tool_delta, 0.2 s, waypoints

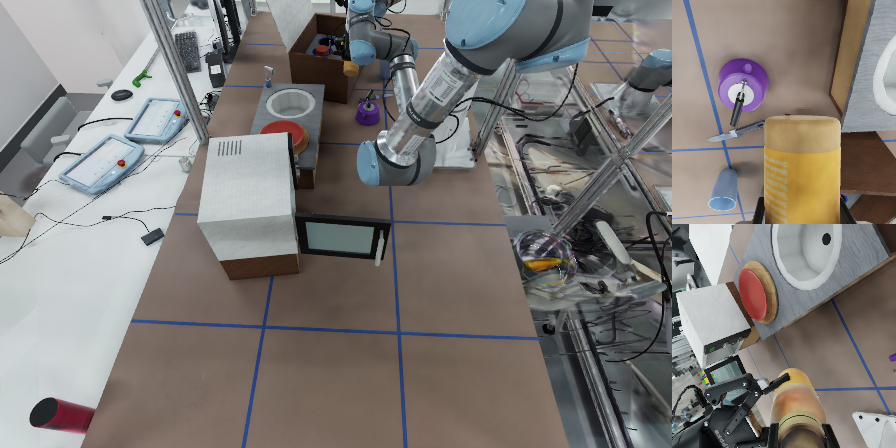R 66 642 1344, -8 55 -83, 46 76 46, 37. L 59 694 1266, -5 82 57, -100 -8 3, 55. Camera 1014, 0 82 58, 100 0 0

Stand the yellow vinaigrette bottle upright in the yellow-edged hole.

R500500500500500500463 L500500500500500500522
